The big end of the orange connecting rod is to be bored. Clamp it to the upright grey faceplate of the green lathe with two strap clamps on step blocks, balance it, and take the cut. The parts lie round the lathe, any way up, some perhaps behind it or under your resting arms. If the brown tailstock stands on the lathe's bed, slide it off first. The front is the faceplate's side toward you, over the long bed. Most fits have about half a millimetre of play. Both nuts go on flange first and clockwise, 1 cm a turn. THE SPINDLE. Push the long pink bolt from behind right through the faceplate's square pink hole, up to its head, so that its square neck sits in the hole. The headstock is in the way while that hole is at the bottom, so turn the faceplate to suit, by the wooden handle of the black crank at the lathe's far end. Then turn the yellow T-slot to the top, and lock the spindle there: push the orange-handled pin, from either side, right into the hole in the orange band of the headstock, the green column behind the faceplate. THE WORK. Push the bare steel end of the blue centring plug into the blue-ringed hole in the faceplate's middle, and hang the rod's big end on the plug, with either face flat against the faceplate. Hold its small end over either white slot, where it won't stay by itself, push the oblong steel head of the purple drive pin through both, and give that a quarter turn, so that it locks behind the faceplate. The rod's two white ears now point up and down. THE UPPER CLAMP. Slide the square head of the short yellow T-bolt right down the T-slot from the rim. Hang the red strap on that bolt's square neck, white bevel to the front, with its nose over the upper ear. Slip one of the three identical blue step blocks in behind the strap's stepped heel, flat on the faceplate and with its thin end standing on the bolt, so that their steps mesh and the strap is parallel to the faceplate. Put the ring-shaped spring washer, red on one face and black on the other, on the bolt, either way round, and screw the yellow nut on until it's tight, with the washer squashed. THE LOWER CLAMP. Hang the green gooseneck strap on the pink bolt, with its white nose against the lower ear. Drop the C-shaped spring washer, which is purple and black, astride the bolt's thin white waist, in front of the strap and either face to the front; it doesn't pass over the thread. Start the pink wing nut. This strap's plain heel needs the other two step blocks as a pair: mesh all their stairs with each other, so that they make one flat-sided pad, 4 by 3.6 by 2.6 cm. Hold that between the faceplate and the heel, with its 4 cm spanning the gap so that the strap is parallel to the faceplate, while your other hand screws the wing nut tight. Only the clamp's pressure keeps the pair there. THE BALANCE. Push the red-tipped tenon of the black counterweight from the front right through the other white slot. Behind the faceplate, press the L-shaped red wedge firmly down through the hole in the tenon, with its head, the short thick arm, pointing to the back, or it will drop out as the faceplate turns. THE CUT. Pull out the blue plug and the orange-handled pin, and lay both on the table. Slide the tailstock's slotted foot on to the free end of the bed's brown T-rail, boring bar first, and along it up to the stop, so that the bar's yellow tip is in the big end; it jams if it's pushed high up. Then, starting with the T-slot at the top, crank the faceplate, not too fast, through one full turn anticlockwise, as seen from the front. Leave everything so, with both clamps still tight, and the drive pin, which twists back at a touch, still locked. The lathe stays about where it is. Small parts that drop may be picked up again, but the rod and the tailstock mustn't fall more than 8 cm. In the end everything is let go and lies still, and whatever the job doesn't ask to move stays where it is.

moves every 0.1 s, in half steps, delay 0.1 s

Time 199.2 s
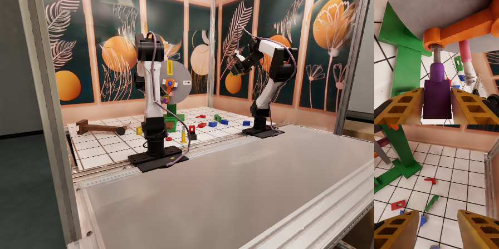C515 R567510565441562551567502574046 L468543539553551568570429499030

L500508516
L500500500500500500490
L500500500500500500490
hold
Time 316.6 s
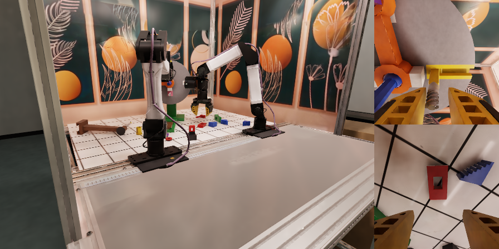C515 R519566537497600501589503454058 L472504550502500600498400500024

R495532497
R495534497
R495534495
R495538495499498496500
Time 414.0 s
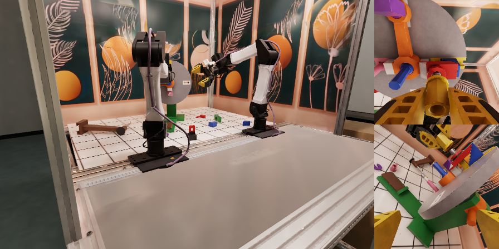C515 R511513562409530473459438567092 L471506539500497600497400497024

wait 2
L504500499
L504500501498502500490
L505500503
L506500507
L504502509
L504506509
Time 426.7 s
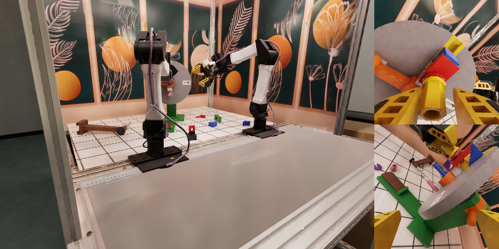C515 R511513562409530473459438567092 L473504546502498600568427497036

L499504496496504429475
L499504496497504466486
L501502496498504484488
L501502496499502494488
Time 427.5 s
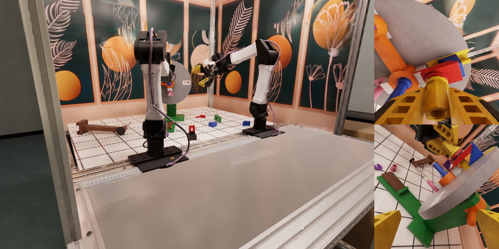C515 R511513562409530473459438567092 L473505546502498600532405498025

L501502498
hold
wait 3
L501502498500498549490
L501502498502496597490
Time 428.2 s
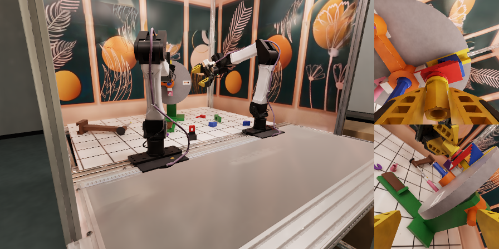C515 R511513562409530473459438567092 L473505546502498600534406498025

L500502500503494633490
L500500502502494654490
L501500504503494664490
L500502508504492670490
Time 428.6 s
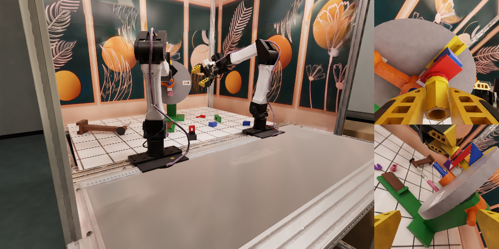C515 R511513562409530473459438567092 L473505546503498600579439497025

L498500509505490674490
L497500511505490674490
L500498515505490674490
L500498516505490674490
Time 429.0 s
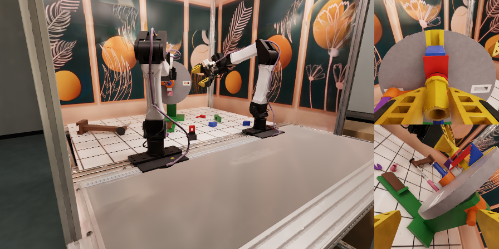C515 R511513562409530473459438567092 L474505546503498600599516497025

L499498519505490674490
L499498521505490674490
L500498523507490674490
L498496525507488674490
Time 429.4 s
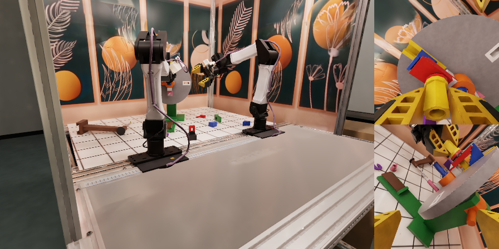C515 R511513562409530473459438567092 L474505546504498600556583499025

L498496525507490657490
L498496525507490641490
L498494525504492598490
L498494523503494561490
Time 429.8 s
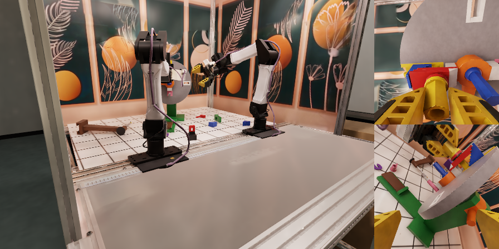C515 R511513562409530473459438567092 L474505547504499600487599502025

L498494523502494532490
L497494521503496520490
L500500500500500500490
L500500500500500500490
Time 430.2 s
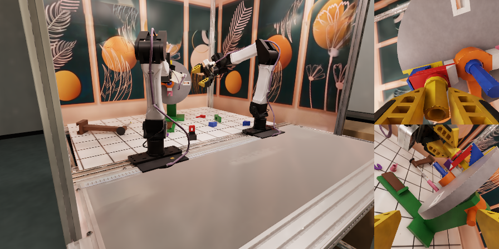C515 R511513562409530473459438567092 L474506547504499600471596503025

hold
hold
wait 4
L500500500500500500514
L500500500500500500514
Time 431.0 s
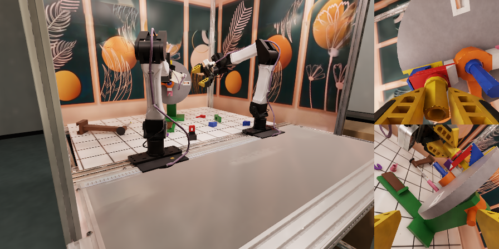C515 R511513562409530473459438567092 L474506547504498600471596503026

L498502500500498500511
hold
hold
hold
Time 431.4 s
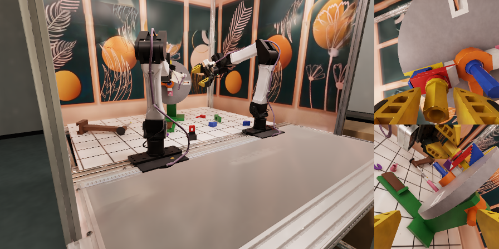C515 R511513562409530473459438567092 L475506547505498600470595503038

L498500500497500455500
L500500500496502410500
L502500500494504371500
L502500500494504349500
L501498498494504339500
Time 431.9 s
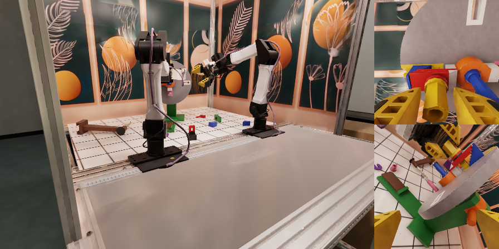C515 R511513562409530473459438567092 L475505547505498600507600501038

L500498498495502334500
L497496497494502332500
L497496497494502330500
L497494497496502330500
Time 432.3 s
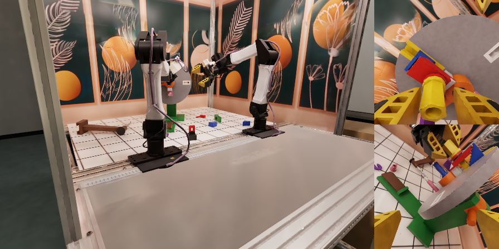C515 R511513562409530473459438567092 L474505547504499600580560498038

L497494497496502330500
L497494497496502330500
L499494496496504330500
L500494498496504330500
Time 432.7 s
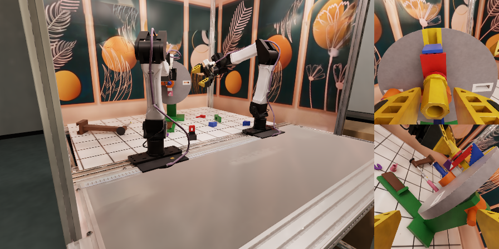C515 R511513562409530473459438567092 L473505547503499600600496497038

L499494496496504330500
L499494496496504332500
L499494496496504332500
L499494496497502377474
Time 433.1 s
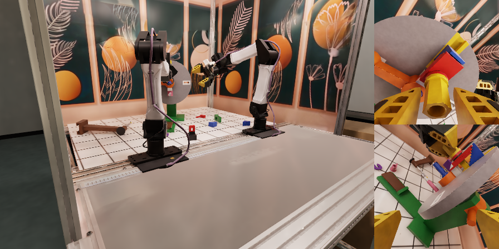C515 R511513562409530473459438567092 L473505547503499600567426497038

L499494496499500422474
L499494496500498459485
L500494498500498475486
L500494498500498485486
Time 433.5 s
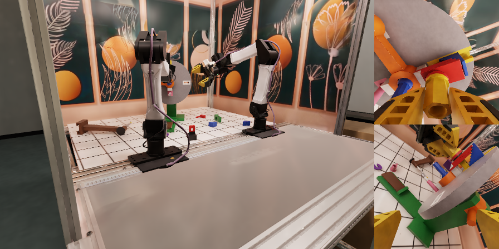C515 R511513562409530473459438567092 L473505547503499600534406498026

L500496498501498489490
L500496498500498494490
L500496498
L500496498
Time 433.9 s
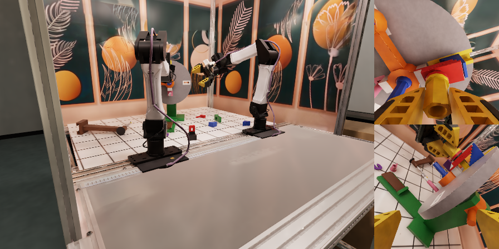C515 R511513562409530473459438567092 L473505547503499600529404499026

L500496498
L500496498
L500496498
L500496498
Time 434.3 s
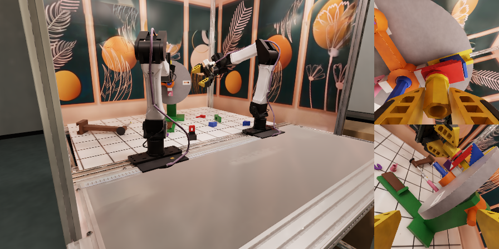C515 R511513562409530473459438567092 L473505547502499600529404499026

L500496498501498527490
L498496500503498551490
L499496504503496576490
L498498509502496590490
L499498511502496597490
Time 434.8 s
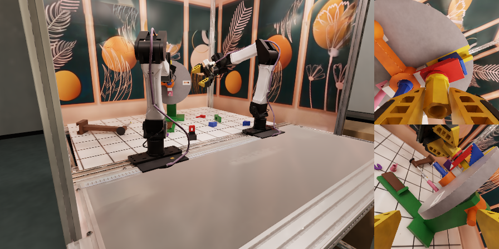C515 R511513562409530473459438567092 L473505547503499600545411498026

L495496514503494600490
L496496516504494602490
L497496519504494604490
L497494521506494604490
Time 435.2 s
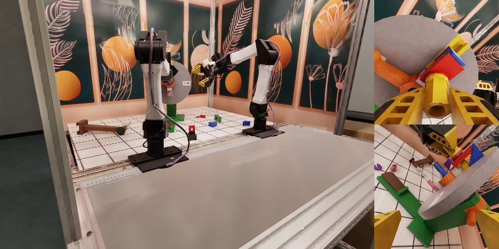C515 R511513562409530473459438567092 L474505547502500600577437498026

L496494524506494604490
L497494528506496604490
L497494528506496604490
L499494527506496604490
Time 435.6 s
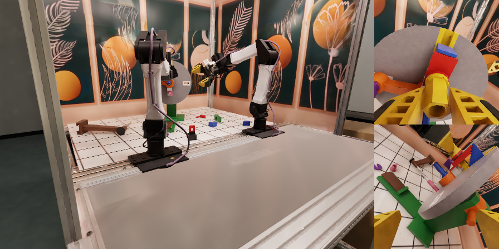C515 R511513562409530473459438567092 L474505547502500600597476498026

L498494525506496604490
L500494523506496604490
L500492523506496604490
L500492523506496604490
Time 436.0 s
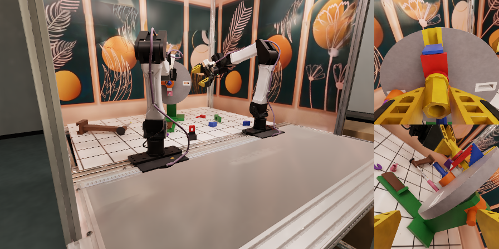C515 R511513562409530473459438567092 L474505547501500600598518499026

L500500500500500500490
L500500500500500500490
hold
hold
